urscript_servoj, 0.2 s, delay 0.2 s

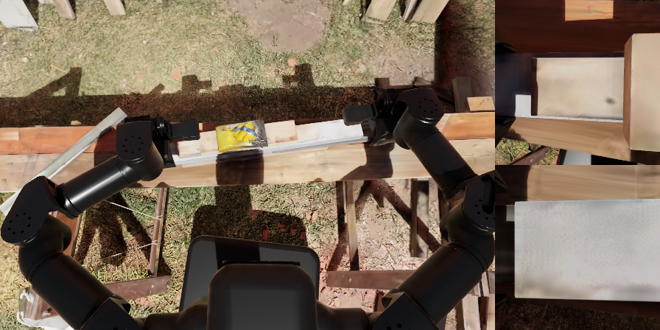R joints -79 -55 96 -72 -4 11 74, 528 -394 37, 0 1 -100, 99 11 0, 92. L joints -76 54 -88 -112 -2 65 -81, 456 264 71, 0 1 -100, -99 -12 0, 63. Camera 158 13 1015, 26 -1 -97, -2 -100 0
servoj([-1.3714, -0.9566, 1.6745, -1.2607, -0.0639, 0.1965, 1.2931]) # right
rq_move(31) # right
servoj([-1.3206, 0.9378, -1.5340, -1.9558, -0.0420, 1.1425, -1.4104]) # left
rq_move(102) # left

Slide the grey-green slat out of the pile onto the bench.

servoj([-1.3709, -0.9554, 1.6761, -1.2837, -0.0601, 0.2242, 1.2882]) # right
rq_move(200) # left
